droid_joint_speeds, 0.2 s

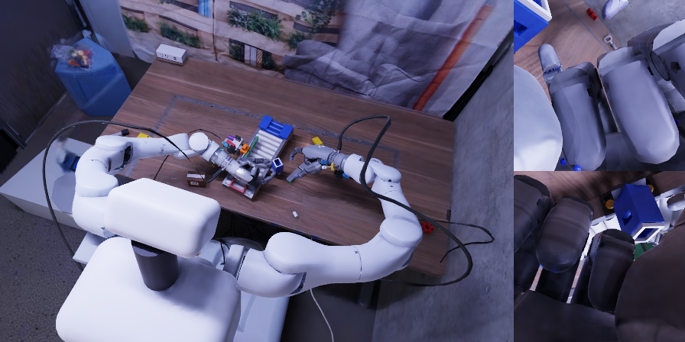R joints 12 -66 -94 -78 5 46 13, 506 -147 130, -25 42 -87, -88 -48 2, 64, tips -58 -127 242, -54 -204 242, -19 -136 143, 4 -133 146, 21 -137 140. L joints 2 42 92 -75 145 36 47, 497 -50 94, 68 -72 10, -72 -69 -6, 44, tips -85 139 217, -84 193 218, -35 142 113, -14 142 110, 7 145 107. Camera -170 -242 1221, 48 18 -86, 34 -94 0

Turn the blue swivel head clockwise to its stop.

[0.00, 0.00, 0.00, 0.00, 0.00, 0.00, 0.00, 0.30, 0.000, 0.000, 0.000, 0.000, 0.000, 0.000, 0.000, 0.000, 0.000, 0.000, 0.000, 0.000, 0.000, 0.000, 0.000, 0.10, 0.40, 0.03, -0.59, -0.23, -0.20, -0.27, 0.50, 0.000, 0.000, 0.000, 0.000, 0.000, 0.000, 0.000, 0.000, 0.000, 0.000, 0.000, 0.000, 0.000, 0.000, 0.000]
